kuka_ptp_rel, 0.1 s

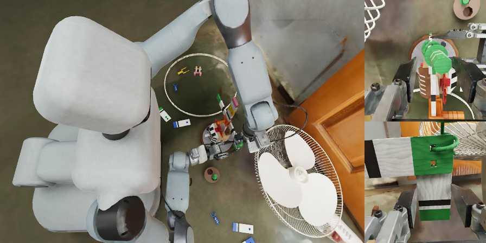R joints 141 -72 115 86 27 22 70, 432 85 273, 96 25 -7, 25 -97 0, 41. L joints -57 -73 112 -100 -94 43 16, 440 76 362, 4 -2 -100, -97 -24 -3, 43. Camera 159 -190 1290, 1 38 -93, 100 -3 0

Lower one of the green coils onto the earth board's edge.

R: GRIP(0.0)
L: PTP_REL {A1 -0.08, A2 -0.10, A3 0.04, A4 -0.20, A5 -0.26, A6 -0.02, A7 -0.33}
L: GRIP(44.3)
